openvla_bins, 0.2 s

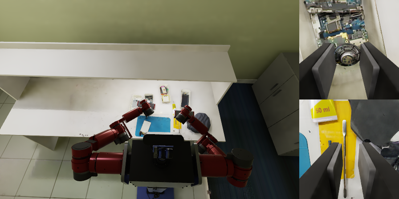R 276 160 1383, 3 35 94, 100 6 -5, 17. L -11 72 1472, 13 19 97, 97 18 -16, 26. Camera 1329, -1 -53 -85

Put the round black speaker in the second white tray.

128 128 128 128 128 128 49 127 127 131 133 132 134 49
